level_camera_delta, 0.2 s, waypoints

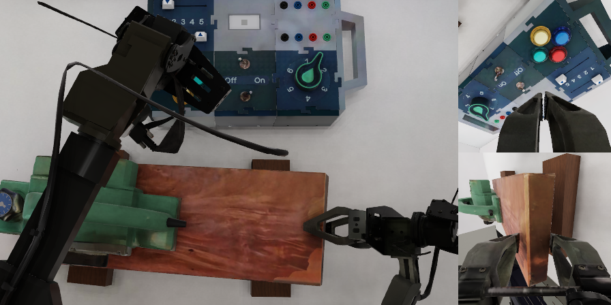R 131 776 27, -81 58 5, 57 82 -6, 41. L -53 693 243, 11 96 24, -73 -9 68, 0. Camera 907, 0 98 17, 100 0 0

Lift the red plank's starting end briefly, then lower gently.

R497496502503498502459 L500501500500500502500
